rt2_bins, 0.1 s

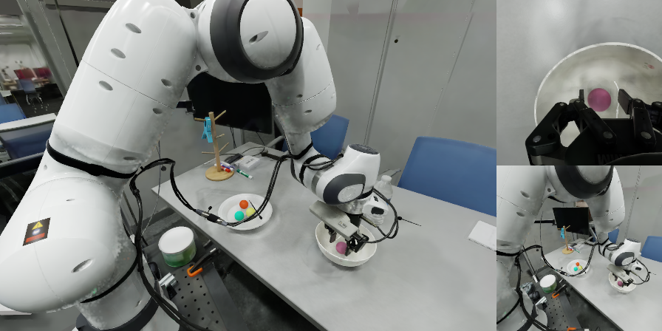R 568 -64 42, -3 1 -100, 5 100 1, 57. Camera 92 -326 625, 44 75 -49, 84 -54 -6

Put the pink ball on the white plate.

0 128 128 127 128 128 128 92
